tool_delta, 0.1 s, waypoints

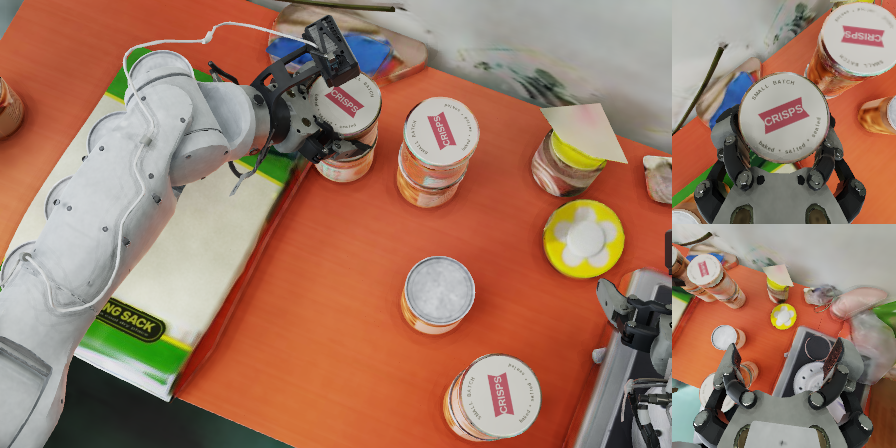R 321 797 186, 3 64 77, 100 0 -4, 120. L 8 919 424, 68 64 35, 46 0 -89, 91. Camera 1051, 0 95 30, 100 0 0

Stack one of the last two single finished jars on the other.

R501500500500500500500 L500499501500500501529
